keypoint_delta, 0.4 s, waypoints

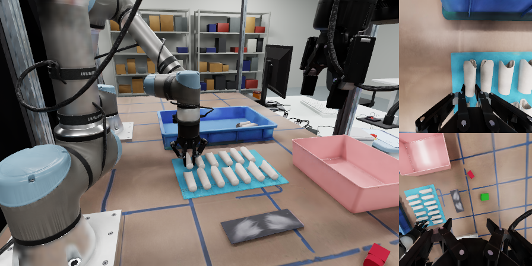R 204 98 384, -7 100 0, 1 0 -100, 87. L -36 418 742, -1 100 2, 97 0 24, 26. Camera 448, 0 37 93, 100 -1 0

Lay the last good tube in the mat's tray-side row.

R500500500 L499504501515499503486499496
